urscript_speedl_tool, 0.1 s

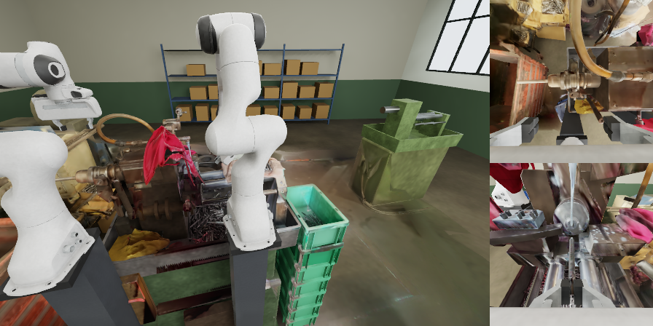R -149 496 950, -69 71 -16, -23 0 97, 4. L -667 250 771, 0 100 -1, 98 0 22, 78. Camera 570, 0 47 88, 100 0 0

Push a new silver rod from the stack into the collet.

speedl(in_tool([0.053, -0.003, 0.061, 0.02, -0.03, 0.00]), a=5) # right
rq_move(255) # right
speedl(in_tool([0.000, 0.000, 0.000, 0.00, 0.00, 0.00]), a=5) # left
rq_move(0) # left
